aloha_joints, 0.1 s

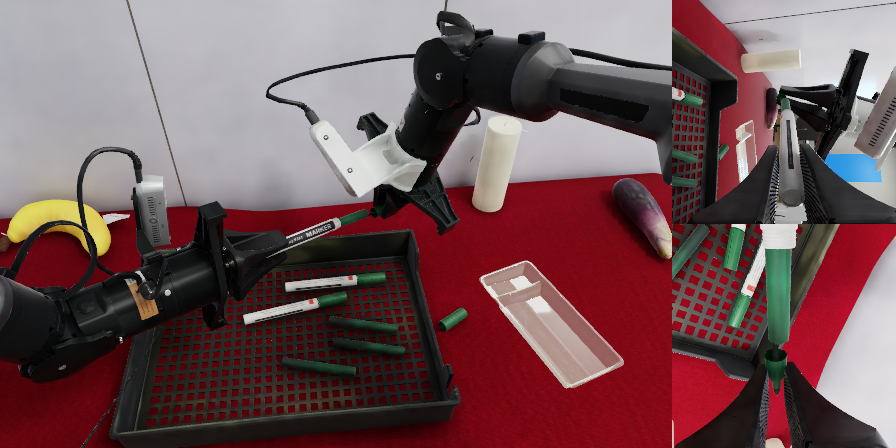R joints 24 124 -103 1 54 -95, 458 -81 149, 28 21 -94, 81 46 35, 9. L joints -14 114 -42 47 -64 -101, 378 55 171, 53 -83 -15, 2 -17 99, 13. Camera -16 6 570, 73 -4 -69, -8 -100 -3
[-0.251, 1.991, -0.726, 0.824, -1.115, -1.761, 0.13, 0.412, 2.156, -1.795, 0.015, 0.949, -1.658, 0.09]

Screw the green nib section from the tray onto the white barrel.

[-0.252, 1.988, -0.730, 0.839, -1.104, -1.762, 0.00, 0.414, 2.147, -1.788, 0.013, 0.944, -1.657, 0.00]
